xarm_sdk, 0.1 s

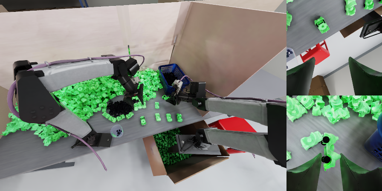R 272 -167 81, 49 75 -45, 82 -57 -5, 33. L 174 47 166, -16 -42 -89, -1 -90 43, 64. Camera -75 -1 569, 61 3 -79, 3 -100 -2
right.set_servo_cartesian([271.7, -166.7, 80.6, -173.7, -63.3, 49.7])
right.set_gripper_position(326)
left.set_servo_cartesian([174.4, 46.8, 166.4, 154.3, 7.8, -4.6])
left.set_gripper_position(625)

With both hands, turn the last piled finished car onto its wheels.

right.set_servo_cartesian([246.3, -142.8, 97.3, -169.1, -69.6, 55.8])
right.set_gripper_position(270)
left.set_servo_cartesian([172.9, 34.0, 178.4, 145.7, 13.2, -7.8])
left.set_gripper_position(633)
